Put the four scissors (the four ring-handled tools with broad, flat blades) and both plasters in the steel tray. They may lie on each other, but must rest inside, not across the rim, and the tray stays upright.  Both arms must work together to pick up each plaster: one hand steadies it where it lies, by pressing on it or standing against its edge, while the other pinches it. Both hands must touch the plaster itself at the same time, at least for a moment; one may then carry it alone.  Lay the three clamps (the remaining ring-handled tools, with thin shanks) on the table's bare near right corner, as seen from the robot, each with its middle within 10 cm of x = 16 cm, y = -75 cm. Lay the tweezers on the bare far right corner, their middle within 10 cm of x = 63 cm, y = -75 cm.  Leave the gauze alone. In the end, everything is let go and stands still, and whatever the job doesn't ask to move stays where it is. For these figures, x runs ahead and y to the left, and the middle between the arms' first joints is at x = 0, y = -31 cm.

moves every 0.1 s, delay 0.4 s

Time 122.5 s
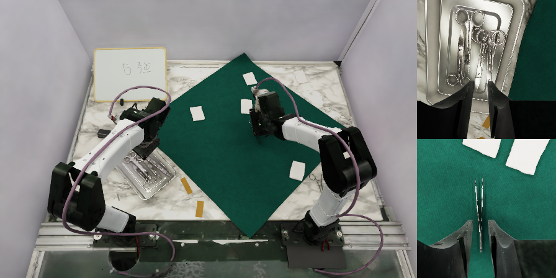C561 R547734390483578561597500526023 L448718355462589526560502580022

R499521501
R499516501
R499513501
R499510501
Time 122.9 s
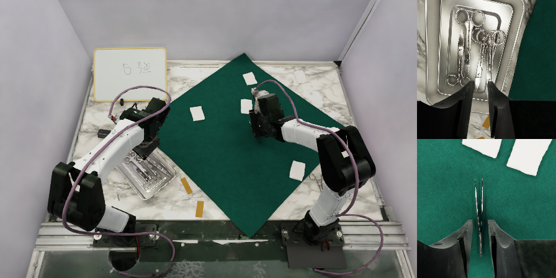C561 R547737391483577562597501526023 L448718355462589526560502580022

R499510500
R500511499
R500511499
R500510498
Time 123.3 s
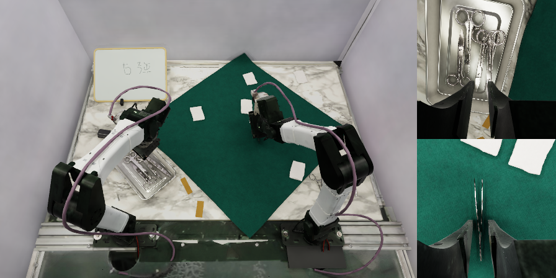C561 R547739391483577562597501526023 L448718355462589526560502580022

R500506499
R500506498499500499478
R501506497499500499478
R501506497498500499487
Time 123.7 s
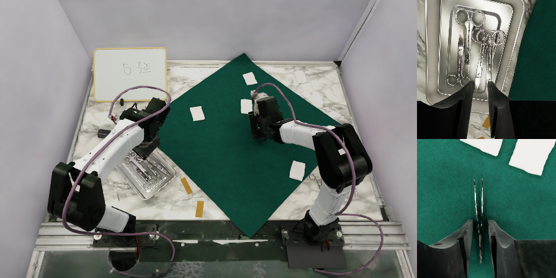C561 R547740391483576562597501526023 L448718355462589526560502580022

R501506496498500499494
R501506496498500499494
R501506496498500499494
R499500503
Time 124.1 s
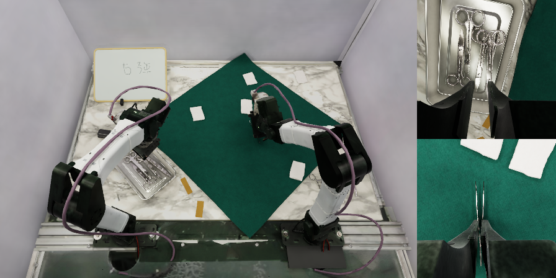C561 R547740392482575563597501526007 L448718355462589526560502580022

R497494511
R497481509
R498469505
R502454497
R502439496
R500440500504500502494
R498446506507500503494
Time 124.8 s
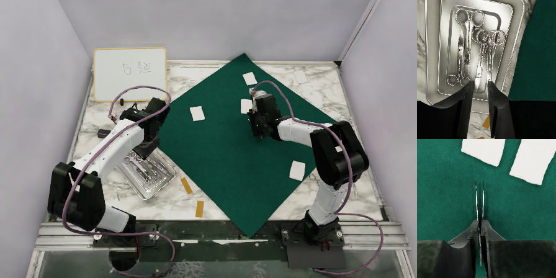C561 R546740394483577562597500526007 L448718355462589526560502580022

R497459508507500503494
R498470506505500502494
R497470507506500502494
R496469509507500503494
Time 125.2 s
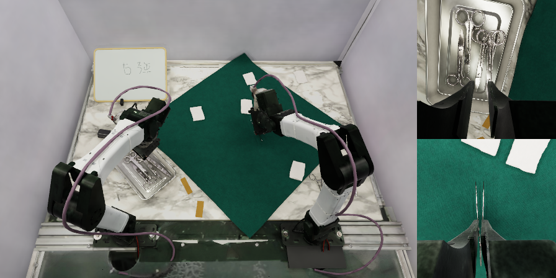C561 R547733391485580558597500526007 L448718355462589526560502580022

R496469510507500503494
R497474510507500503494
R499485506504500502494
R501498502
